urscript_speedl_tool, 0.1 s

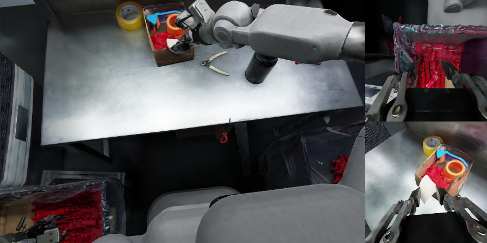R -24 727 511, -50 79 35, 59 2 81, 40. L -422 937 -105, 26 95 16, 16 12 -98, 56. Camera 849, 0 95 30, 100 0 0

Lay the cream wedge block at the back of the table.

speedl(in_tool([-0.023, 0.148, -0.020, -0.05, 0.04, 0.07]), a=5) # right
rq_move(255) # right
speedl(in_tool([0.000, 0.000, 0.000, 0.00, 0.00, 0.00]), a=5) # left
rq_move(93) # left
